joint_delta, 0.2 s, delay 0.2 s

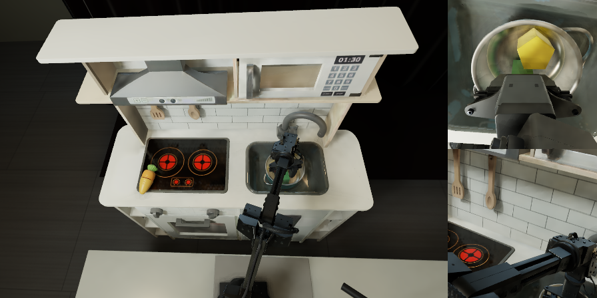R joints -21 27 -11 -5 84 -25, 342 -143 42, -16 -2 -99, 8 -100 0, 35. Camera 0 -1 797, 50 5 -86, -1 -100 -7

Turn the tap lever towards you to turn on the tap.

R497478482510526493499
